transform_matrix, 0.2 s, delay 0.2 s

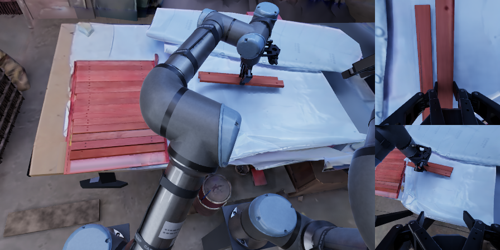R 309 -540 439, 31 23 -92, 15 -97 -19, 88. L 551 -351 189, 0 -6 -100, -97 23 -2, 35. Camera -74 85 870, 52 -19 -83, -18 -98 11
right matrix: 0.937 0.153 0.313 0.309 0.080 -0.969 0.234 -0.540 0.339 -0.194 -0.921 0.439; gripper: 0.088
left matrix: -0.229 -0.973 0.004 0.551 -0.972 0.229 -0.059 -0.351 0.056 -0.017 -0.998 0.189; gripper: 0.035

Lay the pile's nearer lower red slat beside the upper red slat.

right matrix: 0.937 0.153 0.313 0.309 0.080 -0.969 0.234 -0.540 0.339 -0.194 -0.920 0.439
left matrix: -0.193 -0.981 0.015 0.573 -0.980 0.192 -0.045 -0.246 0.041 -0.023 -0.999 0.207; gripper: 0.000
